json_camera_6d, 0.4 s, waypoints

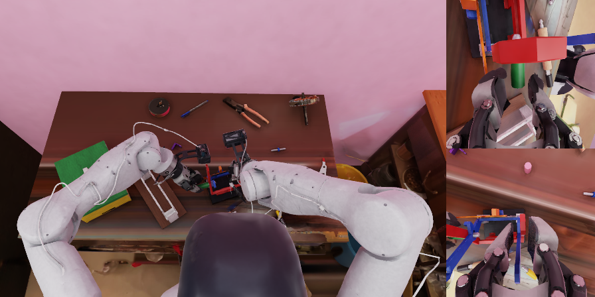R 50 45 1014, -21 -18 96, 95 -26 16, 18. L -86 130 1051, 57 51 65, 26 64 -73, 26. Camera 1111, 1 -45 -90
{"right": {"position": [0.050, 0.045, 1.014], "rotation": [-0.218, -0.949, -0.228, 0.953, -0.258, 0.161], "gripper": 0.018}, "left": {"position": [-0.086, 0.130, 1.051], "rotation": [0.780, -0.581, -0.232, 0.258, 0.637, -0.726], "gripper": 0.026}}

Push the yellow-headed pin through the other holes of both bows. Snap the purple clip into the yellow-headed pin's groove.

{"right": {"position": [0.066, 0.058, 0.948], "rotation": [-0.251, -0.940, -0.230, 0.939, -0.294, 0.179], "gripper": 0.031}, "left": {"position": [-0.121, 0.090, 1.053], "rotation": [0.748, -0.641, -0.170, 0.396, 0.637, -0.661], "gripper": 0.027}}
